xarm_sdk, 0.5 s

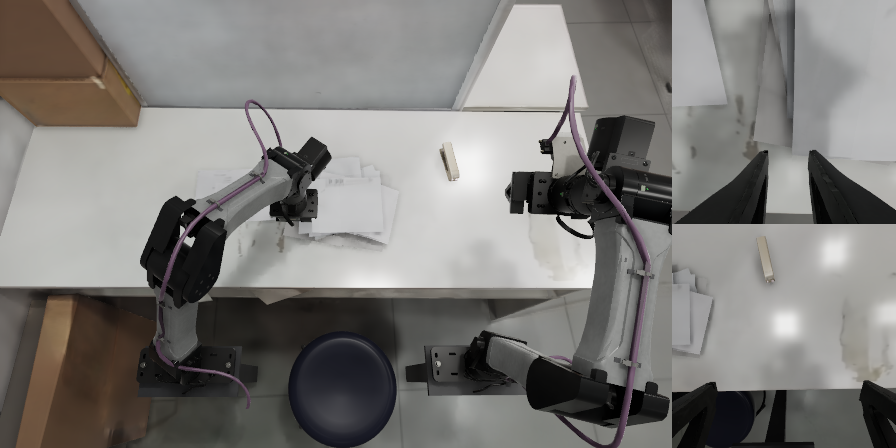R 276 -356 310, 44 0 -90, -2 -100 -2, 90. L 328 88 69, 3 2 -100, -1 -100 -2, 26. Camera -28 8 952, 36 -2 -93, -1 -100 1
right.set_servo_cartesian([275.6, -355.8, 310.2, -179.0, -26.3, -1.7])
right.set_gripper_position(850)
left.set_servo_cartesian([328.1, 87.6, 68.7, -178.7, -1.8, -0.4])
left.set_gripper_position(242)

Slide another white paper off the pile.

left.set_servo_cartesian([305.0, 78.4, 39.5, -179.3, -3.5, -0.8])
left.set_gripper_position(243)
